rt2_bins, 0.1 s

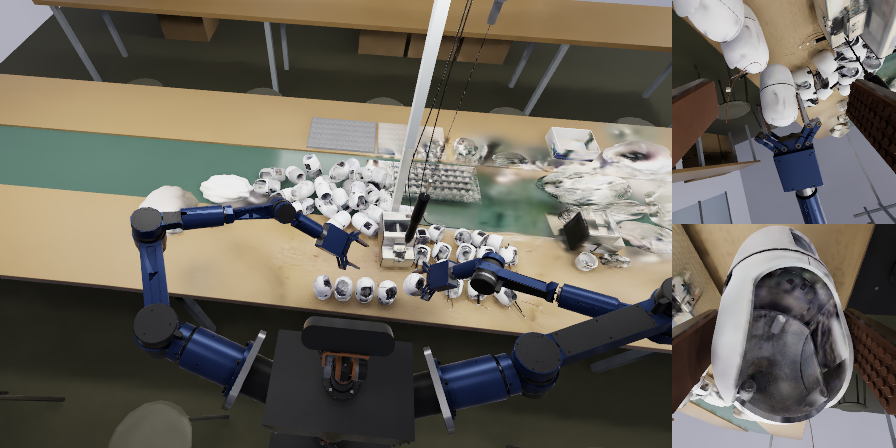R 349 -240 147, 15 47 -87, -99 6 -13, 68. L 392 -48 229, -1 -75 -67, 90 -30 32, 73. Camera -183 19 1285, 55 3 -83, 9 -100 3

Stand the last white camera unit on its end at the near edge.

0 128 128 123 126 130 118 60 128 129 128 128 128 128 0
